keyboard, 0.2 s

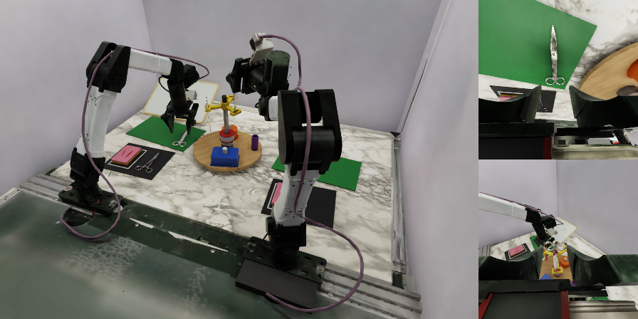R -6 340 887, -55 -14 82, 83 0 56, 53. L -228 612 1029, 2 99 17, 98 1 -19, 65. Camera 673, 0 59 80, 100 0 0

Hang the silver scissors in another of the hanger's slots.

R> d4 f4 w4 q1 x41
